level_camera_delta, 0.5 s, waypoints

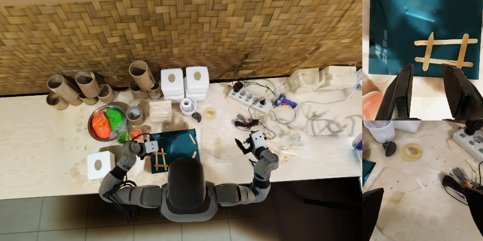R 291 889 206, -35 59 73, 91 4 41, 82. L -151 986 155, 46 89 9, 16 1 -99, 30. Camera 1089, -1 95 30, 100 1 0

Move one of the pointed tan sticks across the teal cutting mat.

L518562499495522519499
